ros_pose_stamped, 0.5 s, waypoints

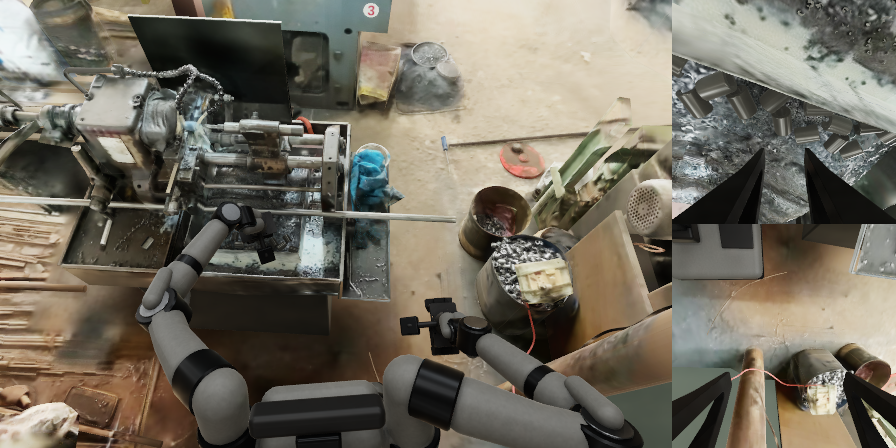R 216 -292 144, 13 7 -99, 99 0 13, 89. L 540 178 100, 19 12 -97, -32 95 6, 31. Camera -38 -24 1223, 47 -3 -88, -6 -100 0
right_pose: {position: {x: 0.2159, y: -0.2923, z: 0.1442}, orientation: {x: 0.704, y: 0.707, z: 0.069, w: 0.020}}
right_gripper: {position: 0.0888}
left_pose: {position: {x: 0.5397, y: 0.1784, z: 0.1003}, orientation: {x: -0.156, y: 0.981, z: 0.045, w: 0.104}}
left_gripper: {position: 0.0306}

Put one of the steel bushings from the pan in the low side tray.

right_pose: {position: {x: 0.2160, y: -0.2922, z: 0.1440}, orientation: {x: 0.704, y: 0.707, z: 0.069, w: 0.020}}
left_pose: {position: {x: 0.5534, y: 0.1820, z: 0.0428}, orientation: {x: -0.159, y: 0.980, z: 0.043, w: 0.108}}
left_gripper: {position: 0.0324}
